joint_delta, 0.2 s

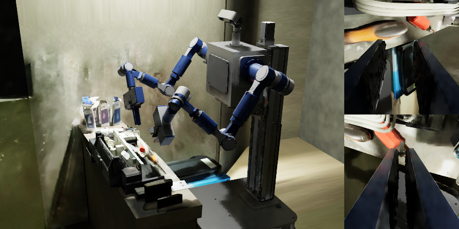R joints -52 96 95 -83 26 118 0, 479 -124 120, 0 51 -86, 23 -84 -50, 4. L joints -119 -94 108 -103 -46 106 -42, 459 131 133, 5 -67 -74, -2 -74 67, 20. Camera 940 1678 841, -32 -88 -34, -94 34 0

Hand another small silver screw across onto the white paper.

R440564534460523473566496 L500456482563471444526501
